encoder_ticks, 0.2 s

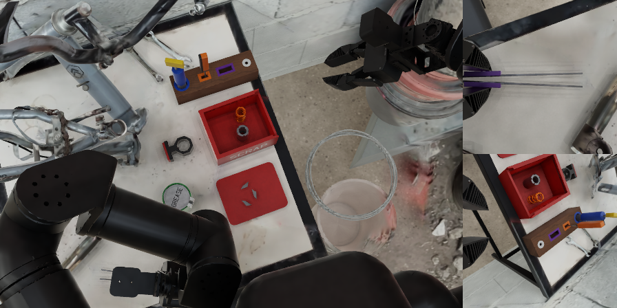R joints 96 -99 -86 -114 -57 32 34, 454 -264 172, 31 57 -77, 88 -48 0, 32. L joints 85 166 50 -134 -67 -75 -46, 175 193 38, 12 28 -95, 91 -41 -1, 20. Camera 160 53 1041, 22 -8 -97, -33 -94 0
3137,923,1066,755,1398,2407,2438,32,3012,3938,2617,525,1282,1198,1522,20

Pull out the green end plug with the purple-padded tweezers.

3137,923,1066,755,1398,2407,2438,32,2923,3858,2663,469,1322,1199,1525,18
